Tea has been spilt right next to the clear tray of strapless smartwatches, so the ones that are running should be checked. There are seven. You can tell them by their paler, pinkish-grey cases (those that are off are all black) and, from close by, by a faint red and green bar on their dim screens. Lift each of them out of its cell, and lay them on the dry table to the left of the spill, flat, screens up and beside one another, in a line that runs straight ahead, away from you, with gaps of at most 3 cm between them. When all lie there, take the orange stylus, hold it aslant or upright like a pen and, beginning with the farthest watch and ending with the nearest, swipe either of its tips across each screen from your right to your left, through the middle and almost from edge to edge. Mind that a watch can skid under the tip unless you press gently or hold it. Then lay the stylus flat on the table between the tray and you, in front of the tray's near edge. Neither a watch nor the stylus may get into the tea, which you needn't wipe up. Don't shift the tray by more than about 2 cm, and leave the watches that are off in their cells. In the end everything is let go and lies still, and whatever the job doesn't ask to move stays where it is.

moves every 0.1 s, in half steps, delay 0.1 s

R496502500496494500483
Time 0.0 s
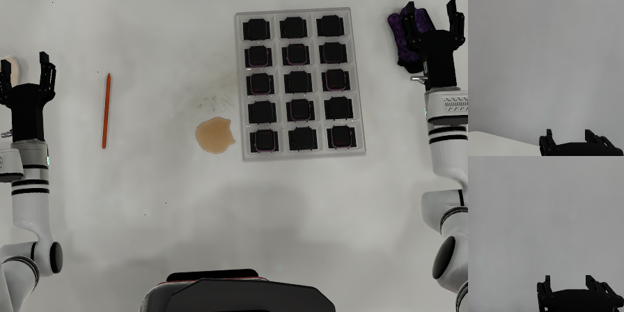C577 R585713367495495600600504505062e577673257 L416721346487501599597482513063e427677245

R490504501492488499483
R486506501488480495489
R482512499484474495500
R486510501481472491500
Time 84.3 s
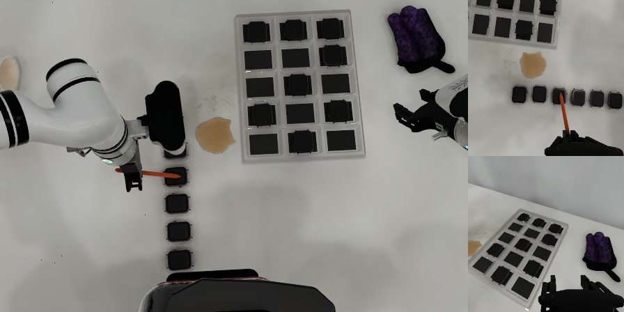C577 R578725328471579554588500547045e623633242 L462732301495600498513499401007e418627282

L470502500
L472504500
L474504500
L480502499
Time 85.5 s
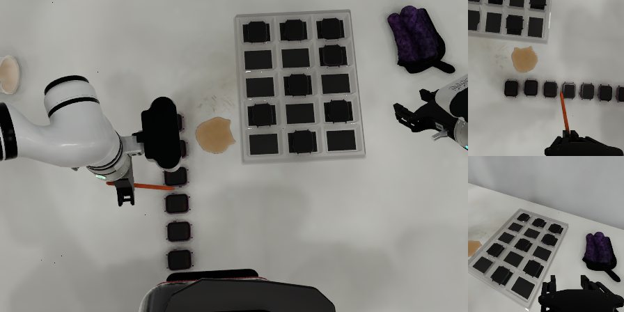C577 R578725328471579554588500547045e623633242 L460729295492600499511500401007e415625281

L539504461498506504500
L513508487
L496514500
L492510499
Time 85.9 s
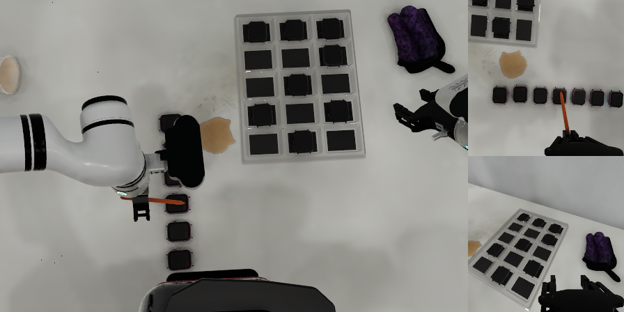C577 R578725328471579554588500547045e623633242 L465731289488599498509500400007e422628284

L492504499
L486502499
L476504498e475510488
L472504498e471512486
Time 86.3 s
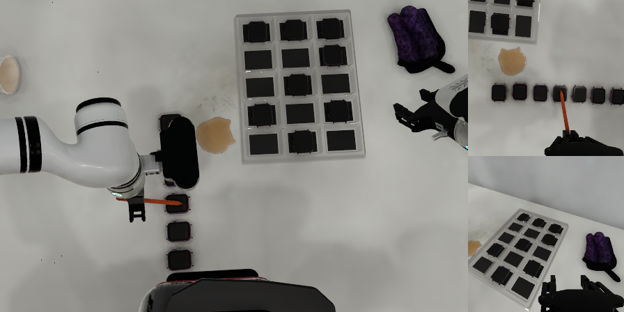C577 R578725328471579554588500547045e623633242 L463732289488599498509500400007e420628283

L468504496
L470502498
L474502500
L480502499
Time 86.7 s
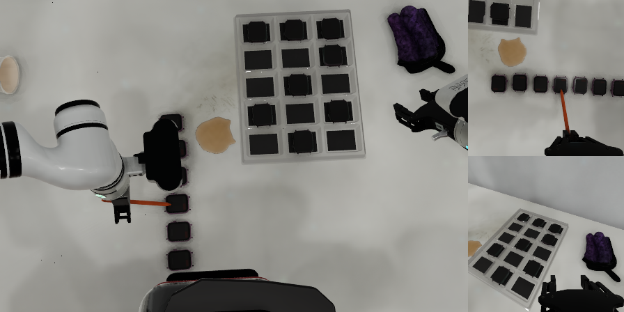C577 R578725328471579554588500547045e623633242 L457733288488599498509499400007e415629280

L484502501
L492492501
L498484500
L519484483498500502500
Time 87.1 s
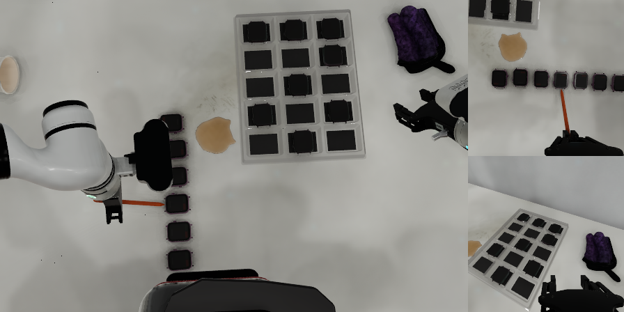C577 R578725328471579554588500547045e623633242 L454732288488599498509499400007e413629280

L532488470496500506500
L540492463496502504500
L523496478
L517500483498502502500
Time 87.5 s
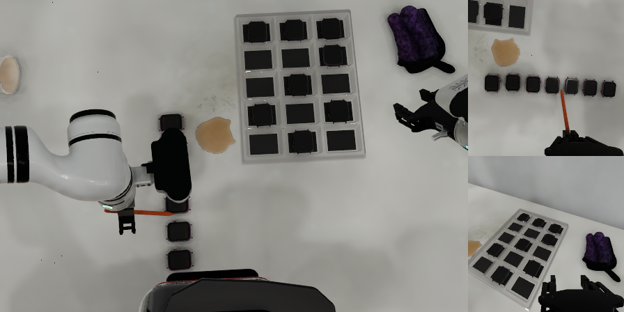C577 R578725328471579554588500547045e623633242 L460730283485599497510498401007e418628282

L515500483498500504500
L519500483
L515502485498502502500e516516503
L511502487e516516503
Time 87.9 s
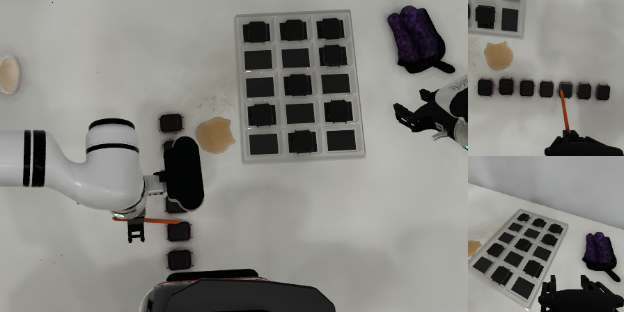C577 R578725328471579554588500547045e623633242 L463730280483598496510497401007e422629283

L513502487498500502500
L511500489
L511500489
L507500489498500502500
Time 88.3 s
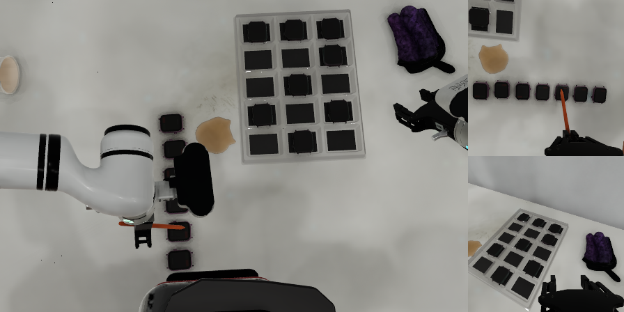C577 R578725328471579554588500547045e623633242 L465730278482598495510497401007e425631284

L504500494
hold
hold
hold
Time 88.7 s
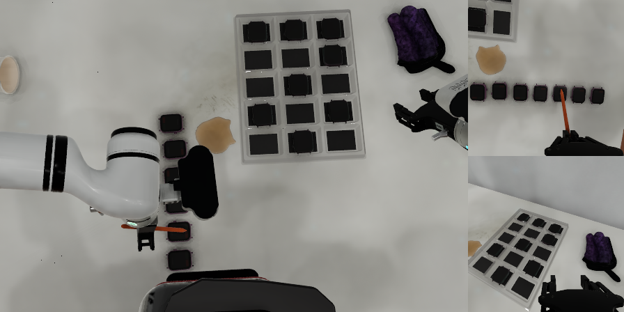C577 R578725328471579554588500547045e623633242 L466730277481598495510497401007e426632284

L500508498
L500516498500500502500
L498512498
L496504498
L488502499
